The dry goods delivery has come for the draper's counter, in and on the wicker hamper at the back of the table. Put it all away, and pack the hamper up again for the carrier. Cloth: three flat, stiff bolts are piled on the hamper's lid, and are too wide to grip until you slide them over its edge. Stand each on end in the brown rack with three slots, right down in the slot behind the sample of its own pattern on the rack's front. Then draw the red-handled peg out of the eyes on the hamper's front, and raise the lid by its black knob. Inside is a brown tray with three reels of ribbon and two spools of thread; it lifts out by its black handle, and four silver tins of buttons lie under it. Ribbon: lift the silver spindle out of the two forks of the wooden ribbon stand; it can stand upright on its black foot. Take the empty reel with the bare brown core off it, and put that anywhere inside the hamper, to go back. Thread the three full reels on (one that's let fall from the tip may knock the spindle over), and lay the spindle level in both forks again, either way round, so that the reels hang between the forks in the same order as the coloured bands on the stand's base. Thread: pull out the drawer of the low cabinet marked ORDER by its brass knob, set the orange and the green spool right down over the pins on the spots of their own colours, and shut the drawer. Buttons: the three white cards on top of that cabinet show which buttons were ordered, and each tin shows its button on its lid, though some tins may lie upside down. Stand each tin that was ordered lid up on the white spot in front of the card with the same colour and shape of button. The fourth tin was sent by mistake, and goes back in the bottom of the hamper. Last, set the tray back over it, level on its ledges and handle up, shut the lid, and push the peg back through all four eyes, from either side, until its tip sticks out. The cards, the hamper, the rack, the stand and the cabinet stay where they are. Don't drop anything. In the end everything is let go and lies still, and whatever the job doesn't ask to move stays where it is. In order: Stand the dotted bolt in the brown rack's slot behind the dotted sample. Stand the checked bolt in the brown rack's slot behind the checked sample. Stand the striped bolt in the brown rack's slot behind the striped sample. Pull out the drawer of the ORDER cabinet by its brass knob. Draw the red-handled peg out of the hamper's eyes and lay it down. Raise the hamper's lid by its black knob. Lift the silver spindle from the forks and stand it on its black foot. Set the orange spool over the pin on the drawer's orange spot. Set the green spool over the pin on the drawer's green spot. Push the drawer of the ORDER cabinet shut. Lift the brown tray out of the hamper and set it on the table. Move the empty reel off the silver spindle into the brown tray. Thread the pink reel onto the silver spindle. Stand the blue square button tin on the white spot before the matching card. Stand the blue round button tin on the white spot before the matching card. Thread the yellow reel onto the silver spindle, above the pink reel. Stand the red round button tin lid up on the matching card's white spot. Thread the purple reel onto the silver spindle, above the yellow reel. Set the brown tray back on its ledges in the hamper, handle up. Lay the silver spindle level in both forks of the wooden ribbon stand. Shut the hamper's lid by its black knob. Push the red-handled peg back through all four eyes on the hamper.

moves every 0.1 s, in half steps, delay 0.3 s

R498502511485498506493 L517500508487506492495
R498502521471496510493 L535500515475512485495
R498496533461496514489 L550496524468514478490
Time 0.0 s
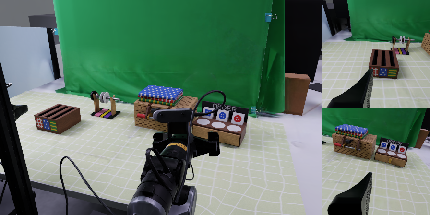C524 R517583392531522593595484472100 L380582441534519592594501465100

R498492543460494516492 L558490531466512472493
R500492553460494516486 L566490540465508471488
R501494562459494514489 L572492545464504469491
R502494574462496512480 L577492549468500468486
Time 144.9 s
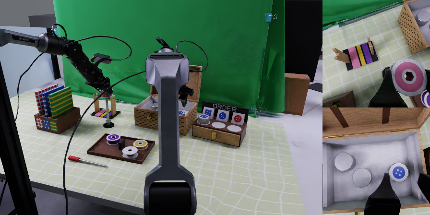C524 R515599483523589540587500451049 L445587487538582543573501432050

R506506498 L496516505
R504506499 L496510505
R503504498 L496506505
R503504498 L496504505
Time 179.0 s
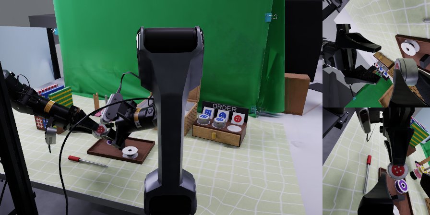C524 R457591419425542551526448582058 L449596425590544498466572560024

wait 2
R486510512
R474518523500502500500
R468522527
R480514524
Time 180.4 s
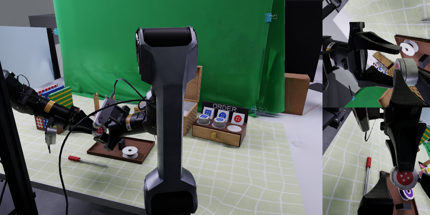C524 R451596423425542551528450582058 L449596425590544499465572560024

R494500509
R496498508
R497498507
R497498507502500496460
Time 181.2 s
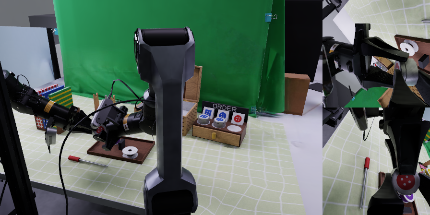C524 R449597425426542552528449581043 L449596425590544499465572559024

R498498501502500499460
R500498500
R501496497501498502490
R501496497
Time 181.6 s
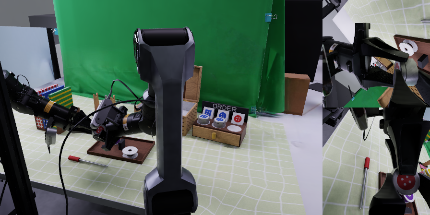C524 R449597425426543552528449581042 L449597425590544499465572559024

R502496499
R501496497
R501496497
R501496497
R501496497
R499496498
R499496498
R500496500
R500496500
R499496498
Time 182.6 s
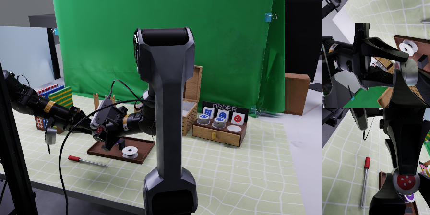C524 R449598425426543552528449582042 L449597425590544499465573559024

hold
hold
hold
L499500498502502499523
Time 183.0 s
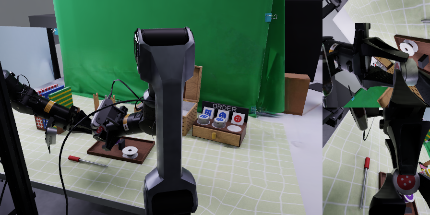C524 R449597425426542552528449582042 L449596425590544499465573559024

L499500498502502499523
L499500498500500500519
L498504501
R504502502 L497504502
R503502501 L497504502
R503502501 L497504502
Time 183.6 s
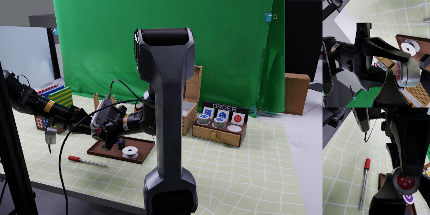C524 R449597425424541551526447581042 L449596424590543498466573560045

R503504501 L498504501
R503504501 L498504501
R503504501 L471490500
R503504501 L445476501
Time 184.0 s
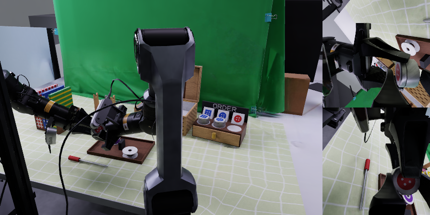C524 R449596425424541551526448581042 L449596424590543498466573560045

L447474500
R525490487499502498490 L449474496
R550478473499504498490 L449470493
R556476469499506498490 L451470492
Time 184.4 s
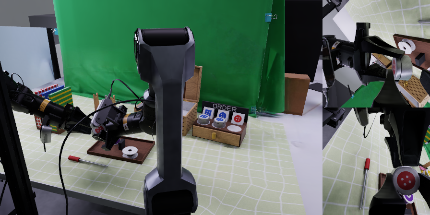C524 R449597425425542551527448581042 L444595425590545500464573558045

R565488485498518497490 L469478490501506497500
R572494506498532494490 L486486490501506497500
R554498511499526496490 L497490492
R558504521498532494490 L500490493
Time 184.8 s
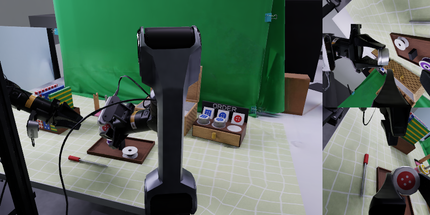C524 R456593422428543554529448580042 L436591426589545500464573558045

R563504525497536492490 L501490494
R578504532496544491490 L502492496
R584504534496546491490 L503494498
R587504535494548492490 L503496501
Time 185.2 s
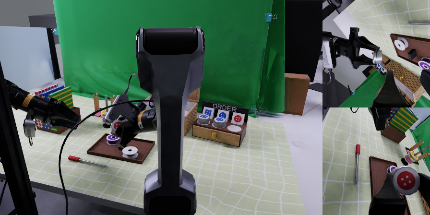C524 R465593424438545565540447575042 L435591425590545499465573559045

R590502535495548493490 L503496501
R591502534494548495490 L503496501
R591498534492546496490 L503496501
R591498534491546497490 L502496503
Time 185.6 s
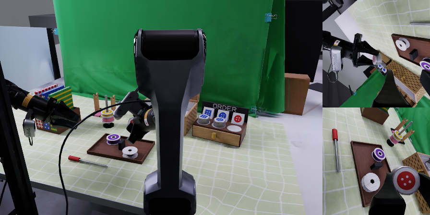C524 R478593429459549577555447564042 L435590425590544498465573559045

R591496537489546498490 L502496503
R593496536488546501490 L503496501
R591496534488546501490 L503498501
R592500531485546503490
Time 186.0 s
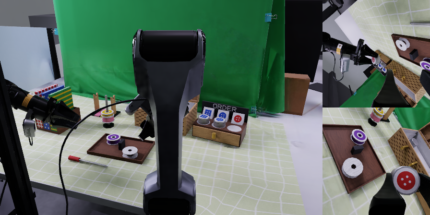C524 R492594433481555581569449551042 L435590425590544498466573559045

R591502530486544505490
R591502530486544507490
R588500529485544510490
R587500528486544512490
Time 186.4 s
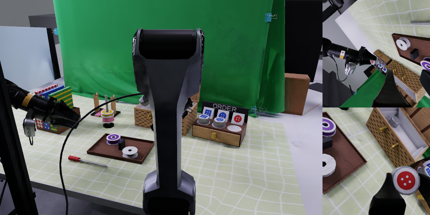C524 R507594438501560580581452535042 L435590425590544498466573559045

R587500528485544513490
R586500526486542515490
R586500526487542516490
R585500524488540518490
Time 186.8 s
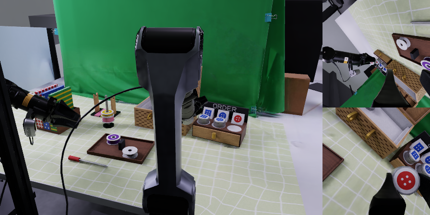C524 R521594442517567573589459517042 L435590425590543498466573559045

R585500524488540518490
R585500524488538521490
R584500523490538524490
R585500522493536525490
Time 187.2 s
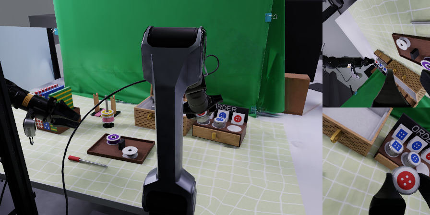C524 R534594446526574562595469497042 L435590425590543498466573560045

R584500523494534526490
R585500524495532528490
R586500523496532529490
R575520521496530527490
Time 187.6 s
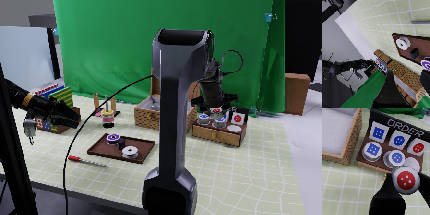C524 R547594450529580552595482476042 L435590425590543498466573560045

R563536517498524521490
R545542513499518516490
R528542510498512508490
R517536508499506503490
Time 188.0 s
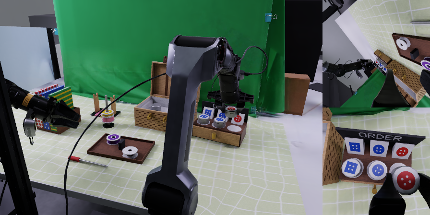C524 R560595454525585546591496459042 L435590425590543498466573560045

R513530508
R513524508
R509522506
R505524504
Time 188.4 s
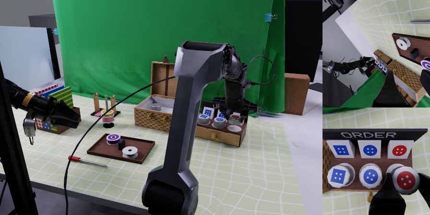C524 R564602454523588542588500453042 L435590425590543498466573560045

R503522505
R502522506
R502522506499498498490
R499518506
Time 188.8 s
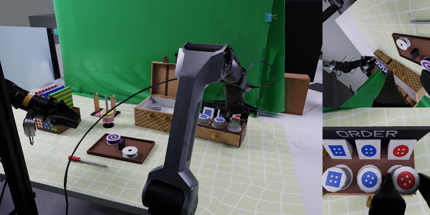C524 R564605455523587543588500453042 L435590425590543498466573560045

R501512504
R501508504
R502504506
R502506506
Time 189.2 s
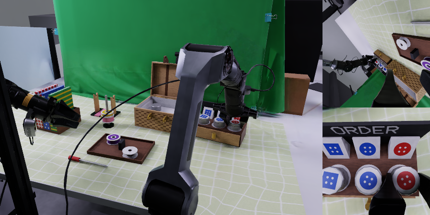C524 R564607455523588542588500452042 L435590425590543498466573560045

R502506506
R501504504
hold
hold
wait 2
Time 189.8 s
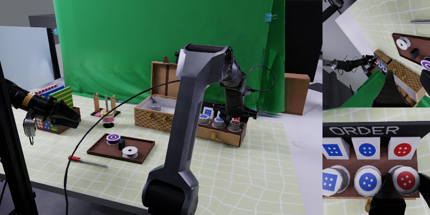C524 R564608455523587543588500452042 L435590425590543498466573560045

R500502500500498500514 L506504508488488503500
R500502500500498500506 L513508515476478507500
R500502500500498500505 L515510519465470509500
L514512520462468509500
R501470497 L512512518461468507506
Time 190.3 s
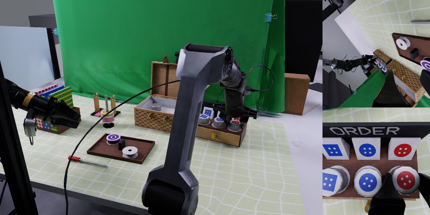C524 R564608455524587543588499453047 L436590425590544499464574557045

R501440494 L512512518461468507506
R485418496 L511512516462466504505
R469404497502498499500 L511510516462466504500
R473430496 L508508512473476504500
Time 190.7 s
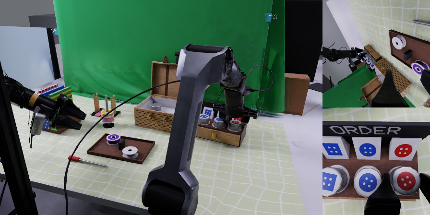C524 R564607455523587543589499454049 L438591428587549505453581535049

R452460494500498500493 L508506512476478504500
R434484489500498500493 L507506510478478503500
R427494485 L507506510477478501500
R420496487502498499493 L507506510474476501505
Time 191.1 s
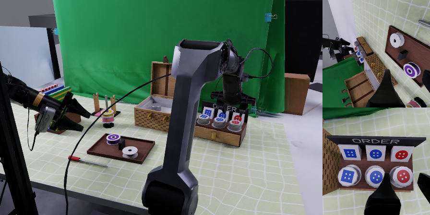C524 R561596456523587544589499455047 L440593431585552511447584512052

R422492488503496498493 L508506512474476501505
R427490489 L508506512475476503500
R424490489504498499494 L508508512475476503500
R422490488504498499494 L510508510474474501500
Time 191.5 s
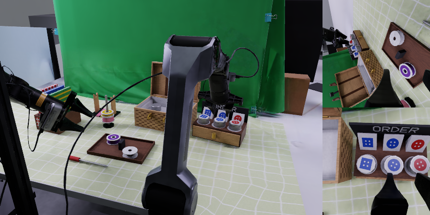C524 R549596454522587544590499457038 L441594432583554514445584496055

R426492488 L508506509477476501500
R424492489503498501500 L507506510476474500500
R420492487 L507506510476474500500
R426492488502498499500 L507506510478476500500
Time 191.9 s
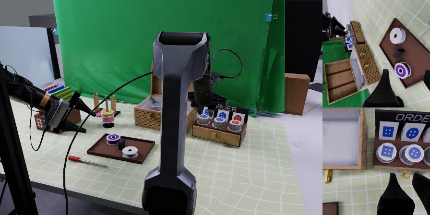C524 R535595453521587545591499459031 L442595434580557518446581478056

R424492484 L507506510477474499505
R424494482502498499500 L508506512476474500505
R430496480 L507504510477474499500
R459498482 L508504512474470498500
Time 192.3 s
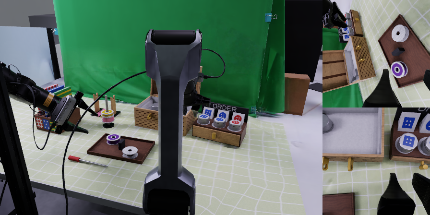C524 R522595452520586547592500461030 L443596436577560521450578462057

R485498486 L510508510473468499500
R502496489 L510508515470464499505
R506496488 L510508515469462497505
R508498490 L510508515469460497500
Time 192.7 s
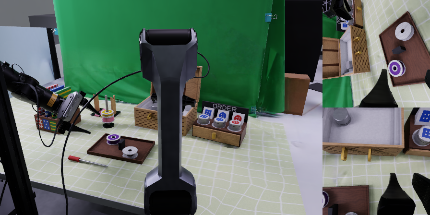C524 R511595451519585548593500462030 L444597438574562525458572445060

R505502494 L509508513471460496500
R505502497 L509508513471458496500
L509508513471458496500
L509506513472458495500
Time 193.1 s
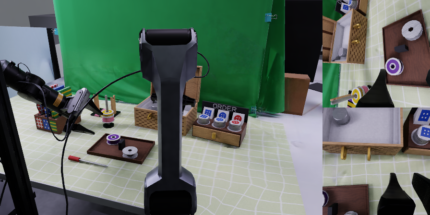C524 R511594450520586548592500462030 L446599440569566529471562427065

L509506513472458495500
L509506513474458494500
L509506513474458494500
L509506513475458493500
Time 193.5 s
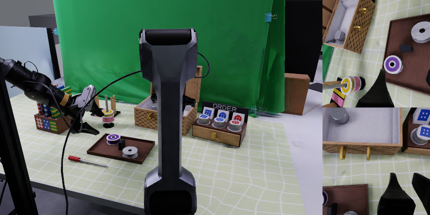C524 R511595450520586548592499462030 L448600443563570534491550414065

L509506513478458493500
L509506513481460494500
L509504513481460494500
L507504514481460494500
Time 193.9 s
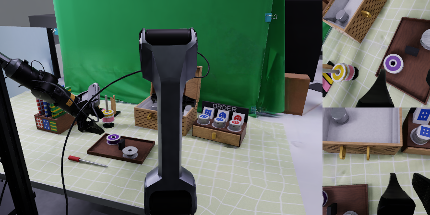C524 R511595449520586547592499462030 L449601445557573538515536408065

L507504514481458494500
L506504513480456492500
L508504512479456490500
L508508512479456490500
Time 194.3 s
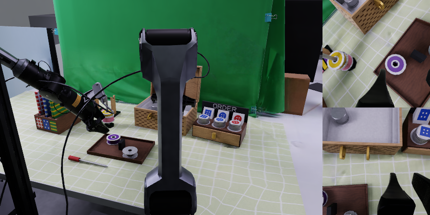C524 R512595449520586547592499462030 L451603448550576542536526410065

L508514512479456490500
L504518509483466492500
L503518508487476495500
L502516506491484497500
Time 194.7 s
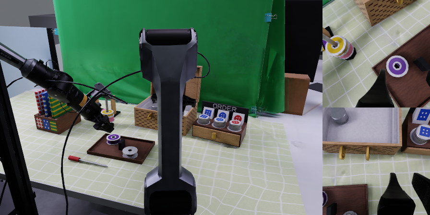C524 R512595449521586547592499461030 L452604450543579545558514420065

L501514509492486496500
L501512509492486496500
L501512509492488496500
L501508509494490495500
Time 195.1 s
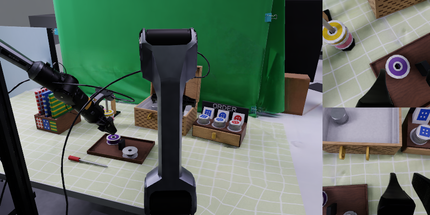C524 R512595449521586547592499461030 L453608450539581544568506427065

L502502506497494495500
L505498504
L506496501
L506494501
